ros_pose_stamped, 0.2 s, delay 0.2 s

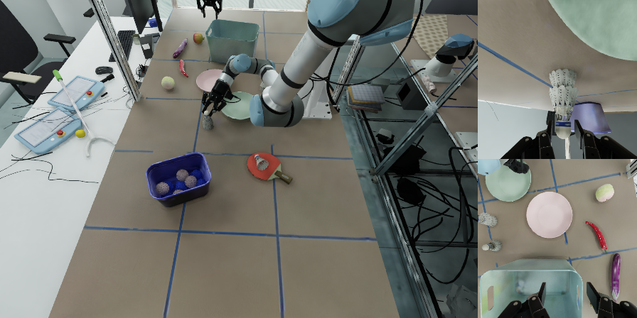R 558 -346 316, 0 -1 -100, 98 -19 0, 70. L 543 205 99, 45 76 -47, -86 50 0, 41. Camera 369 1119 988, 0 -58 -82, -100 -2 1
right_pose: {position: {x: 0.5583, y: -0.3462, z: 0.3163}, orientation: {x: 0.773, y: 0.635, z: -0.002, w: 0.004}}
right_gripper: {position: 0.0704}
left_pose: {position: {x: 0.5433, y: 0.2049, z: 0.0985}, orientation: {x: -0.427, y: 0.742, z: 0.255, w: 0.449}}
left_gripper: {position: 0.0408}

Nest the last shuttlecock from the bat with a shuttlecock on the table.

right_pose: {position: {x: 0.5583, y: -0.3462, z: 0.3161}, orientation: {x: 0.773, y: 0.635, z: -0.001, w: 0.003}}
right_gripper: {position: 0.0701}
left_pose: {position: {x: 0.5086, y: 0.1939, z: 0.1465}, orientation: {x: -0.426, y: 0.744, z: 0.257, w: 0.447}}
left_gripper: {position: 0.0523}
